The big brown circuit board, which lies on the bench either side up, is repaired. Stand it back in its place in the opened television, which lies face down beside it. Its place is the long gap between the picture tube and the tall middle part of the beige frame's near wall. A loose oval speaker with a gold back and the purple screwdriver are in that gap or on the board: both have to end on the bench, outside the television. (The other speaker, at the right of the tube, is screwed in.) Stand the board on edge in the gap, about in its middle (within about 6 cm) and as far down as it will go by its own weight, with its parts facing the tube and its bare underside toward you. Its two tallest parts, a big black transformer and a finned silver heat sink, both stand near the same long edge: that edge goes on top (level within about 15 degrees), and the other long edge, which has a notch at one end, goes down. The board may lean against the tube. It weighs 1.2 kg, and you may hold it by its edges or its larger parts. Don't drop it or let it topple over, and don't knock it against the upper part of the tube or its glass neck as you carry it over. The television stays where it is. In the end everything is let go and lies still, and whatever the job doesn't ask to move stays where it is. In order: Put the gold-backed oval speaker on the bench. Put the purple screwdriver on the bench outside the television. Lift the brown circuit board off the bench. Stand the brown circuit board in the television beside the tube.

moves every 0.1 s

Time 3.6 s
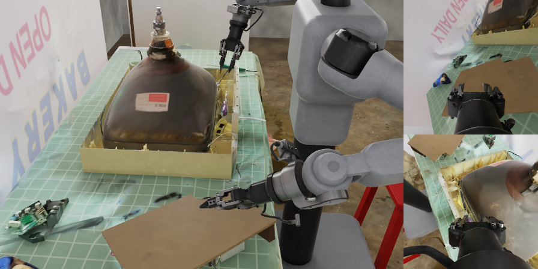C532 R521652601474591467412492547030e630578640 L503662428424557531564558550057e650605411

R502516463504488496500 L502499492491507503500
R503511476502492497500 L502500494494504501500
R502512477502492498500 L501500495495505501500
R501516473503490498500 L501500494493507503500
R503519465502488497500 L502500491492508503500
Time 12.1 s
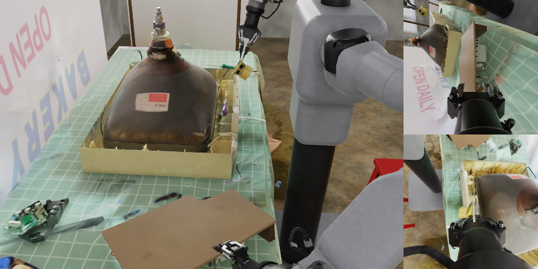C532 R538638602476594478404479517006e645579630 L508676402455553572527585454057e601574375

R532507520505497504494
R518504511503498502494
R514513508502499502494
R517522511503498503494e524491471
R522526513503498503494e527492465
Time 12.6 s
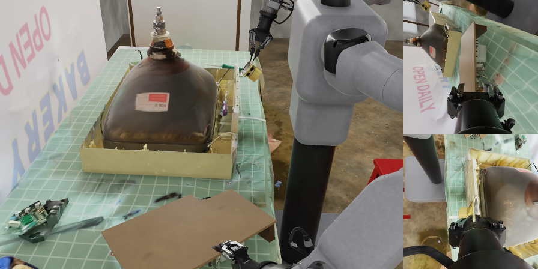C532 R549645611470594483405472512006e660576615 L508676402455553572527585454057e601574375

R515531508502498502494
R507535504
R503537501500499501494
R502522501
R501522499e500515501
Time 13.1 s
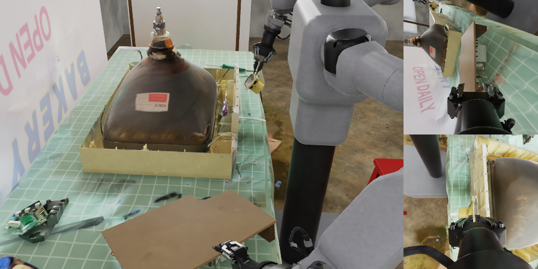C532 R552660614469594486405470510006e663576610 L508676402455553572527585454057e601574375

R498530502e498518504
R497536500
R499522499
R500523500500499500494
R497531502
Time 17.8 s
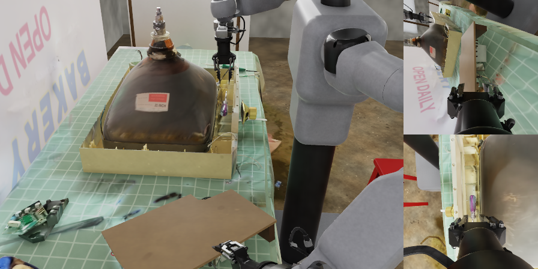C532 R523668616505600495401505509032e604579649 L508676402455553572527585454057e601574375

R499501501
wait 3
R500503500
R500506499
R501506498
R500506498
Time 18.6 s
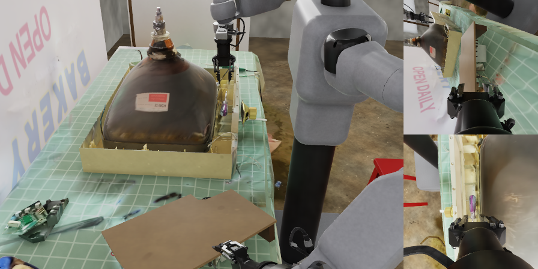C532 R523670616504600495401505509032e604579649 L508676402455553572527585454057e601574375

R500506498501500499500
R501506497
R500506497
R500507497
R501506497
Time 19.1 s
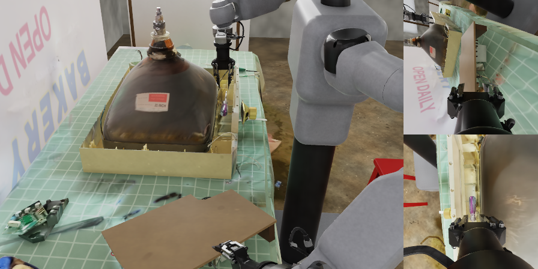C532 R523673614505600496401506510032e601579649 L508676402455553572527585454057e601574375

R501506498
R500506497
R500506497
R501506497
R501506497
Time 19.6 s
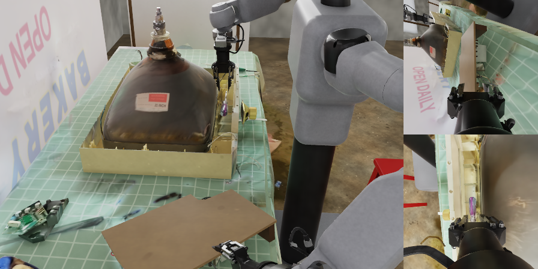C532 R523676613505600496401506510032e600579649 L508676402455553572527585454057e601574375

R501506497
R501506497
R501506497501499500500
R501506497
R501506497
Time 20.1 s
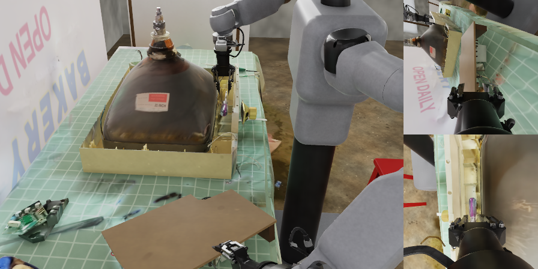C532 R523679612505600497401505509032e599579649 L508676402455553572527585454057e601574375

R501507498
R501507498
R501506499
R500506500
R500507500
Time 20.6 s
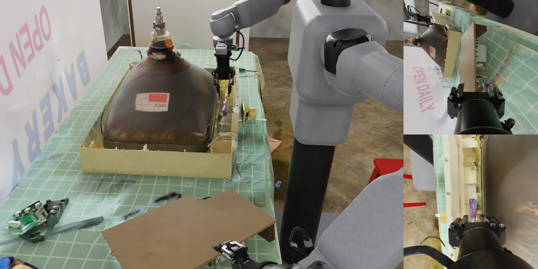C532 R523683612505600497401505509032e598579649 L508676402455553572527585454057e601574375

R501507500
R501507500
R501506500
R501506500
R501507499
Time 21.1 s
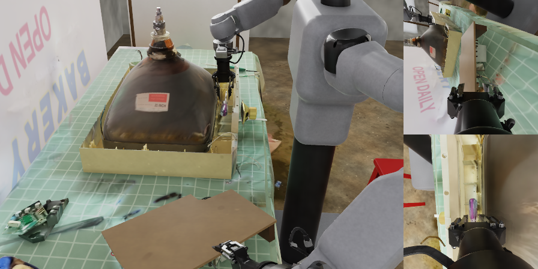C532 R523686612505600497401505509032e597579649 L508676402455553572527585454057e601574375

R501507499
R501506499
R501506500
R501505500
R501505500
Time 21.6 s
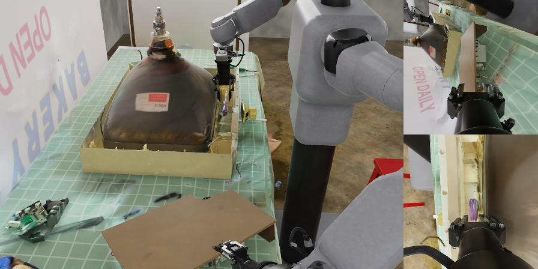C532 R524689612505600497401505509032e596579650 L508676402455553572527585454057e601574375

R500506499
R501507499
R501506499
R501506500
R500506500
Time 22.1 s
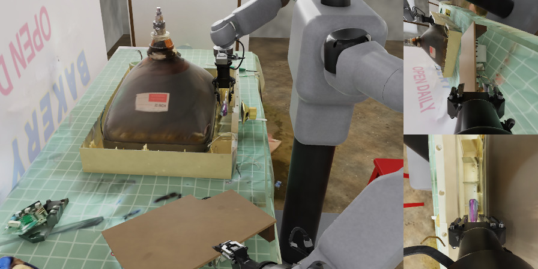C532 R524692612505600497401505509032e595580650 L508676402455553572527585454057e601574375

R501506500
R501506499
R501506499
R501506499
R501504500
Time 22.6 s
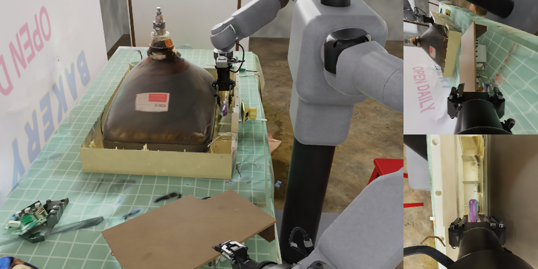C532 R524695612505600497401505509032e593580650 L508676402455553572527585454057e601574375

hold
hold
hold
R500500500500500500467
R500500500500500500467
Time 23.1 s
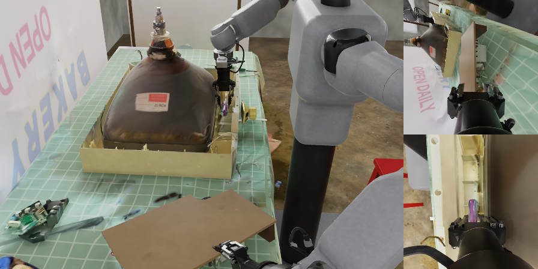C532 R524695612505600497401505509030e593580650 L508676402455553572527585454057e601574375

R500500500500500500471
R500500500500500500471
R500500500500500500471
R500495500
R500490500
R499482500
R498476500
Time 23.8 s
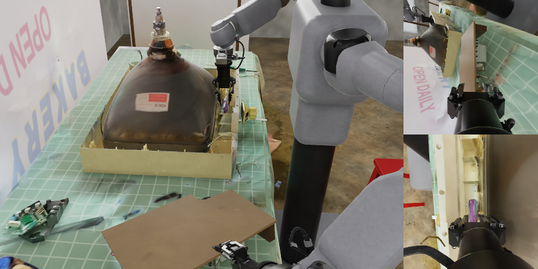C532 R524690612506600497401506509030e595580650 L508676402455553572527585454057e601574375

R497465500
R494456501
R493452501
R494452501
R499452504500500503490
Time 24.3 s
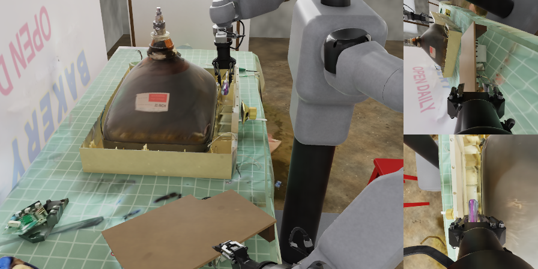C532 R524669613506600497401507509030e603578649 L508676402455553572527585454057e601574375

R504452507500500504490
R516456511501500507490
R524459515501499509490
R518476509501499505490
R504492502
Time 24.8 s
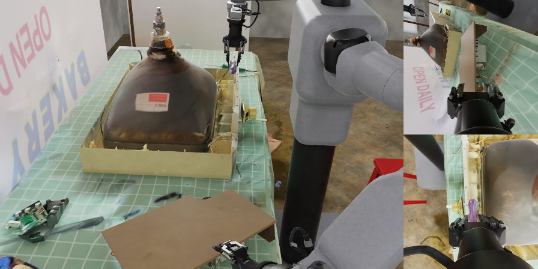C532 R531652618497600497400498509030e621575644 L508676402455553572527585454057e601574375

R500500498
hold
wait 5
R509500507500500502490
R517500514500500503490
R525502519500501503490
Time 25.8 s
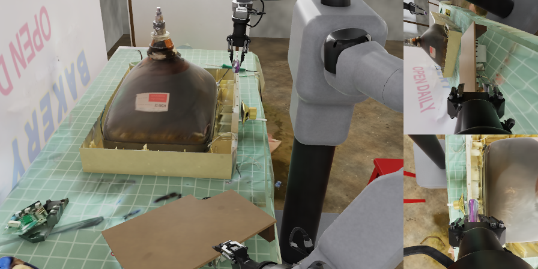C532 R535652622494600498401494509030e629574640 L508676402455553572527585454057e601574375

R527503520500501504490
R529503521500501504490
R526509522500500504490
R523514523500500504490
R522517524500501503490e526505478
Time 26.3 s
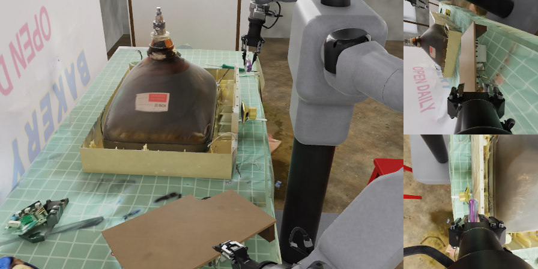C532 R548656633487599498401487509030e647572628 L508676402455553572527585454057e601574375

R515522524e516508487
R509527522500501502490
R507529521
R507532519
R503534517499501501490e498514503
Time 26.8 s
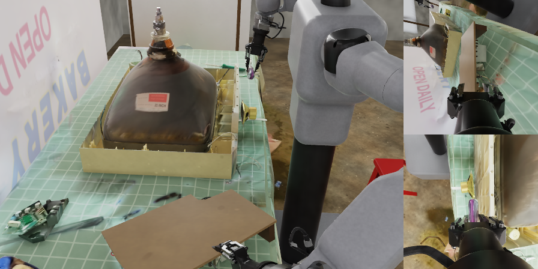C532 R552670643484599499402484509030e650574626 L508676402455553572527585454057e601574375

R503534515e497518503
R500535512 L498502504
R500536509 L496505507
R501536507 L495506509
R501537506 L492508513e497509499
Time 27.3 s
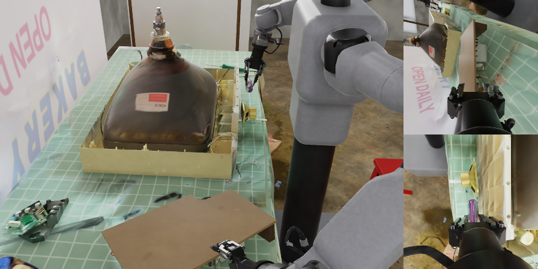C532 R552688648482598498402483510030e647579629 L506678404455554571528584454057e599574375

R501535504e490508508 L490510515e497510499
R501530502e491508507 L490508515
R500524502 L493507512
R500518501 L494507511
R500515502 L494507511
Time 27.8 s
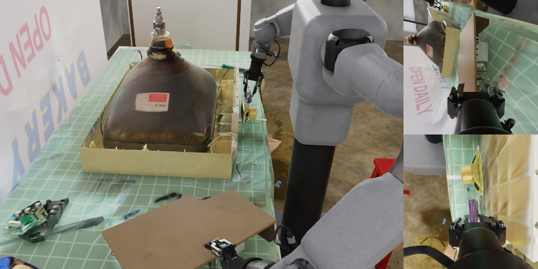C532 R552700648483598498402483510030e642582633 L502682410455553571527585454057e596577374

R499512501 L494506510
R500509502 L496505509500499500500
R501506501 L497503506
R500505502 L499502505
R500506502 L498502504
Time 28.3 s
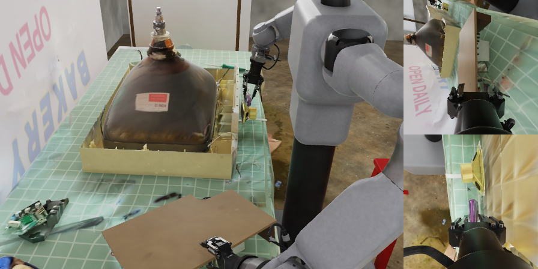C532 R551704648483598498402483510030e640582634 L500684412454553571528585454057e594577374

R500507502 L497503505
R500507501 L497503506
R499506501 L497502505
R500504502501500500515 L499501503500500500460
R500502502501500500515 L499500502500500500460
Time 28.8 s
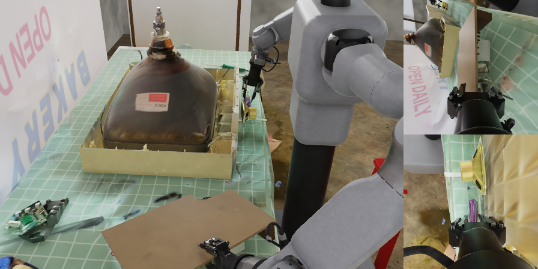C532 R551706648483598498402483510035e638582635 L499685414454554571528584454037e592577374

R500501501500500500513 L500500501500500500460
L500500501500500500473
L501501500500500500479
L501501500500500500479
L500501500500500500479
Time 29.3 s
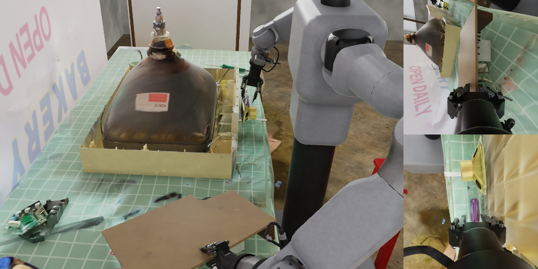C532 R551706649483598499402483510043e639582635 L499685414454553571528585455022e593577374

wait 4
R503489500 L499500501498500499490
R506477500 L498498503497500498490
R505468498501499500500 L496495505496501497490
R502464495 L496493506496501496490
R501462494500498501500 L496491507495500496490
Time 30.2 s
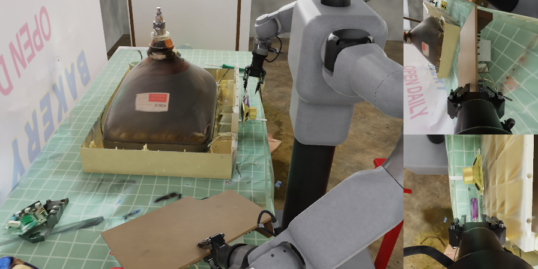C532 R553693648483599499402483509043e645581630 L497683416457559568532581450022e596577374

R501476496 L498494505497500497490
R500477495501498501500 L497492507498501497490
R500470492501497500500 L496490508497500495490
R499463491501497501500 L495487511496500495490
R499477494 L498490509498501498490
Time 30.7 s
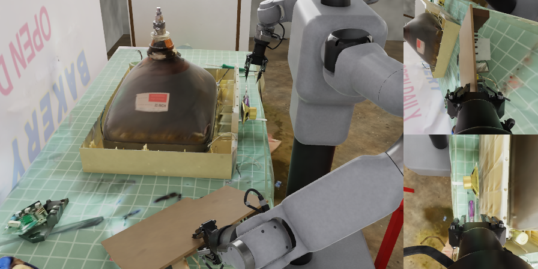C532 R553679645482598499402482505043e651579625 L495679418460566564538575446020e598576375

R499477493501497501500 L498490509497501497490
R499470489501496501500e508502492 L496489510496501495490
R496464488501495501500e508500492 L494486512496501495490
R496478492501497501500 L497490509498501497490
R495479491502496501500 L496490510497501497490
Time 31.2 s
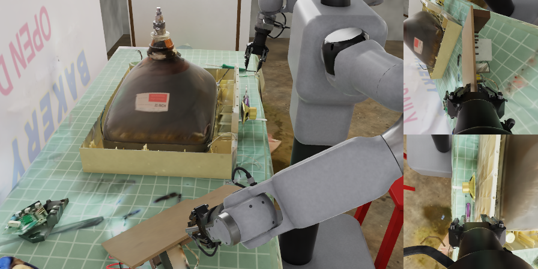C532 R552666641481598499402481499043e654579623 L492674422465572560543569442017e596572375

R495474485502494501500 L495490510496501496484
R491468481502493502500 L493487512495501496484
R495480487501496501500e501489499 L495491509498501497484
R493483485502494501493e499487501 L494491510498501498490
R491481479503492501493 L494492510496500497486e497512499
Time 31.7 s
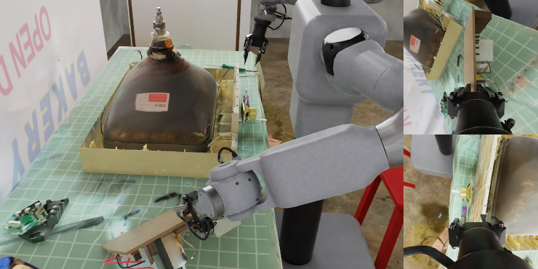C532 R549655633479598499403479489040e654576622 L490669426470578555547562437015e594572374

R487476474503490502494 L492490513494501496486e495515498
R492485483502493501500 L494492510496501498486
R489488482502493502500 L492490510497501499490
R486487475502490502500e491493508 L492489511496500497490
R483484469503488502500e487493511 L489485514495501497490
